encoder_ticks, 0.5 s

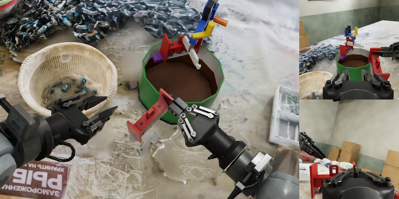R joints -53 38 -19 133 22 -5 20, 425 37 245, 74 67 6, 64 -72 27, 5. L joints -12 9 56 -134 -74 12 11, 403 157 246, 62 -68 -39, -74 -67 -3, 31. Camera 9 197 851, 55 -17 -82, -9 -99 14
1442,2477,1826,3560,2299,1992,2276,5,1909,2151,2684,521,1212,2189,2174,31

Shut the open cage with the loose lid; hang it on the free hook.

1563,2420,1718,3466,2498,2135,2523,0,1909,2151,2684,521,1212,2189,2174,32
